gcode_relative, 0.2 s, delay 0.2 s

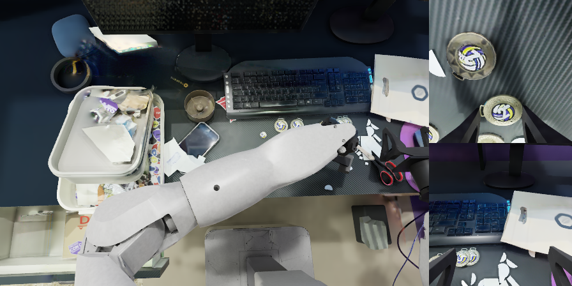R 451 -250 135, 94 -1 -33, -1 -100 0, 89. L 425 -32 12, 1 0 -100, -90 43 -1, 40. Camera 302 230 714, 23 -4 -97, -4 -100 3

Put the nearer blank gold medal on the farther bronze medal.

T2 G91 G1 X15.7 Y-9.0 Z4.2 A0.1 B-0.3 C0.1 S36.1
